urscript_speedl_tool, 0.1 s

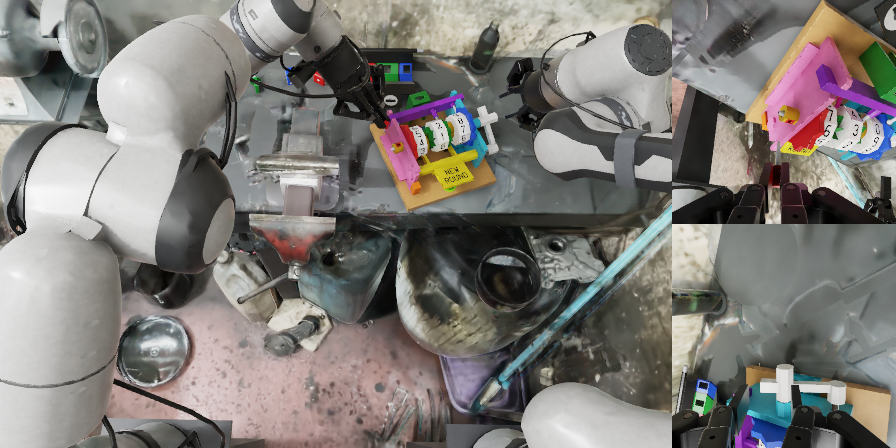R 351 773 588, -14 89 43, 30 45 -84, 38. L 91 757 541, 61 70 -37, 62 -12 78, 10. Camera 922, 1 92 39, 100 -1 0

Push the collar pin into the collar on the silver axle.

speedl(in_tool([0.000, 0.000, 0.000, 0.00, 0.00, 0.00]), a=5) # right
rq_move(145) # right
speedl(in_tool([-0.021, 0.013, 0.048, -0.01, -0.18, -0.17]), a=5) # left
rq_move(255) # left
